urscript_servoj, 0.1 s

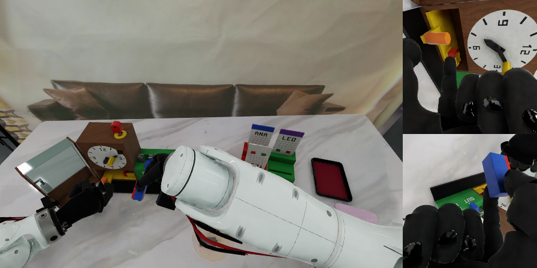R joints -47 -74 22 -94 14 59 0, 430 138 188, -19 92 -35, -73 11 68, 14, tips 1 -145 181, 7 -165 173, -8 -135 90, 7 -131 85, 13 -128 73. L joints 78 -33 -40 -76 121 24 32, 485 316 68, 70 28 -66, 56 -79 25, 37, tips -31 135 183, -27 180 176, -19 137 89, -7 134 77, 6 123 69. Camera 169 -13 617, 71 0 -70, -1 -100 -1
servoj([-0.8162, -1.2932, 0.3917, -1.6361, 0.2398, 1.0264, -0.0059]) # right
rq_move(216) # right
set_thumb([0.001, -0.145, 0.181]) # right
set_index([0.007, -0.165, 0.173]) # right
set_middle([-0.008, -0.135, 0.090]) # right
set_ring([0.007, -0.131, 0.085]) # right
set_little([0.013, -0.128, 0.073]) # right
servoj([1.3674, -0.5778, -0.6996, -1.3234, 2.1063, 0.4274, 0.5504]) # left
rq_move(155) # left
set_thumb([-0.031, 0.135, 0.183]) # left
set_index([-0.027, 0.180, 0.176]) # left
set_middle([-0.019, 0.137, 0.089]) # left
set_ring([-0.007, 0.134, 0.077]) # left
set_little([0.006, 0.123, 0.069]) # left

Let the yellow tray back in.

servoj([-0.7706, -1.3859, 0.2059, -1.5197, 0.0833, 0.9706, -0.1578]) # right
rq_move(235) # right
servoj([1.3561, -0.5966, -0.6958, -1.2932, 2.1125, 0.4320, 0.5615]) # left
rq_move(158) # left
set_thumb([-0.031, 0.134, 0.183]) # left
